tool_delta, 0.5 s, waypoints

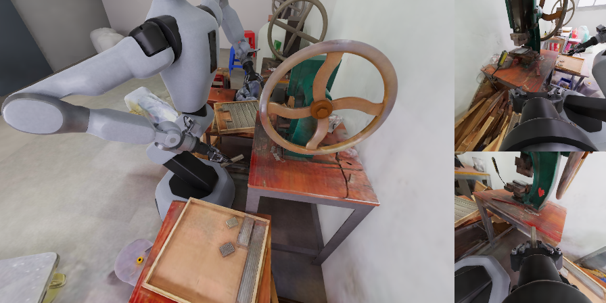R 10 616 613, 79 60 12, 33 -25 -91, 20. L 178 533 1124, 27 57 -78, -95 0 -32, 89. Camera 645, 0 68 74, 100 0 0

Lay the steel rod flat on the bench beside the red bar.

R608424559544511453480 L500500500500500500501
